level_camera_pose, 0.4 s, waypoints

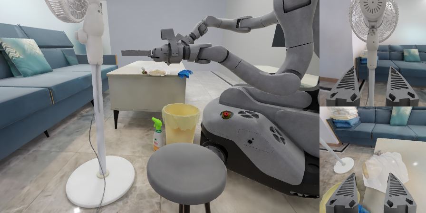R 57 117 1266, -70 71 -6, -9 0 100, 119. L -143 27 728, -100 0 -8, -8 0 100, 118. Camera 687, 0 35 94, 100 0 0
R514529566430571494491500600119 L464507432400500492492500600118

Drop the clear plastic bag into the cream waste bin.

R500544565430571494491500600119 L464507432400500492492500600120
